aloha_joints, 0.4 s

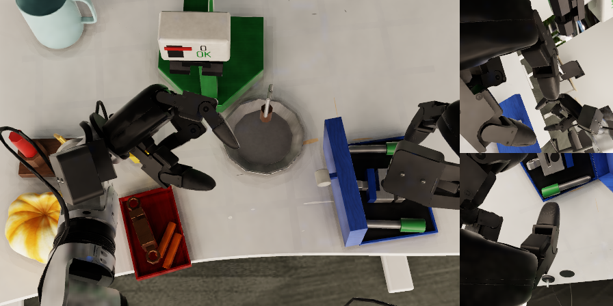R joints 7 -47 7 -29 -34 40 25, 249 -212 119, 0 27 -96, 100 -5 -2, 50, tips 1 52 133, -1 113 128, -44 44 62. L joints -36 17 -23 54 -37 -49 -57, 263 31 212, -58 -78 -24, -57 60 -57, 39, tips 15 -57 131, 14 -102 134, -33 -36 59. Camera 65 55 777, 34 -6 -94, -18 -98 0
[-0.631, 0.303, -0.402, 0.941, -0.650, -0.854, -0.987, 0.40, 0.015, -0.057, 0.131, 0.014, -0.102, 0.134, -0.033, -0.036, 0.059, 0.129, -0.813, 0.126, -0.514, -0.591, 0.702, 0.444, 0.50, 0.001, 0.052, 0.133, -0.001, 0.113, 0.128, -0.044, 0.044, 0.062]

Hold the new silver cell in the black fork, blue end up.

[-0.631, 0.303, -0.402, 0.941, -0.650, -0.854, -0.987, 0.45, 0.015, -0.057, 0.131, 0.014, -0.102, 0.134, -0.033, -0.036, 0.059, 0.164, -0.768, 0.101, -0.323, -0.530, 0.498, 0.309, 0.57, 0.001, 0.051, 0.133, -0.001, 0.112, 0.128, -0.044, 0.044, 0.062]
